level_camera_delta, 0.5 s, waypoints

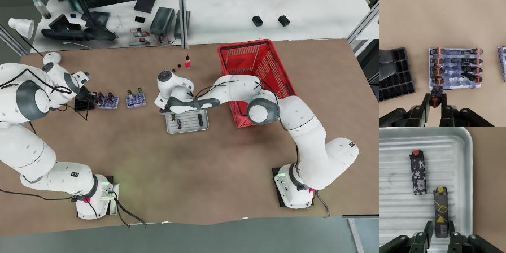R -120 1145 612, 1 100 -1, -99 1 -13, 29. L -589 1081 648, 18 98 8, 98 -18 -2, 20. Camera 1166, -1 91 41, 100 1 0

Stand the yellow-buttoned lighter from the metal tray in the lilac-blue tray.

R498505504501500501501 L502509502500500500480
